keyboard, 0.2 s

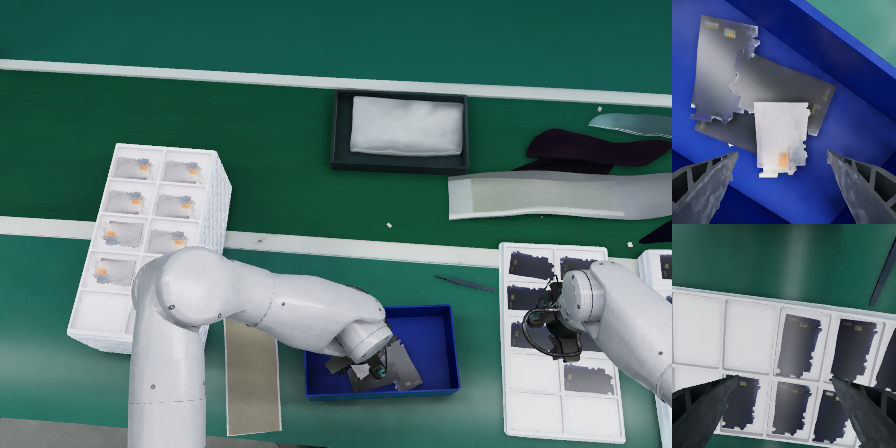R 392 1136 236, 0 100 0, -4 1 100, 68. L 29 1213 210, 5 100 0, -80 4 -60, 67. Camera 1277, -1 93 38, 100 1 0

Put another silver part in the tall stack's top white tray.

L> d4 f15 s1
